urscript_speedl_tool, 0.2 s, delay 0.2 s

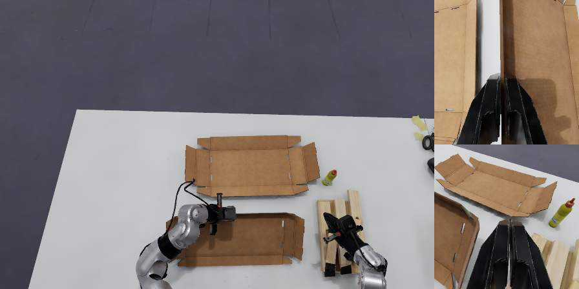R 300 945 239, -40 43 81, 90 1 43, 0. L 26 1005 261, 63 75 19, 2 24 -97, 2. Camera 1137, -2 89 45, 100 2 0

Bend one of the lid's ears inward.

speedl(in_tool([0.000, 0.000, 0.000, 0.00, 0.00, 0.00]), a=5) # right
rq_move(255) # right
speedl(in_tool([0.048, -0.043, -0.087, 0.16, 0.03, 0.19]), a=5) # left
rq_move(255) # left
